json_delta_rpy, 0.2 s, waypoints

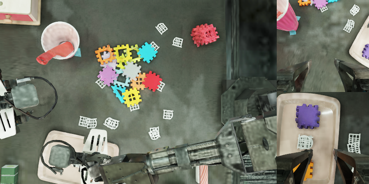R -124 47 41, 5 28 -96, 99 -16 0, 40. L 20 204 105, 11 -37 -92, -95 -30 1, 51. Camera 13 3 840, 4 -13 -99, 0 -99 13

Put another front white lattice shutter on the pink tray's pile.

{"right": {"position": {"x": 34.6, "y": -13.2, "z": 8.0}, "rotation": {"roll": 1.0, "pitch": 0.6, "yaw": 4.6}, "grip": 0.91}, "left": {"position": {"x": 0.3, "y": 0.0, "z": -0.1}, "rotation": {"roll": 0.1, "pitch": 0.0, "yaw": 0.1}}}
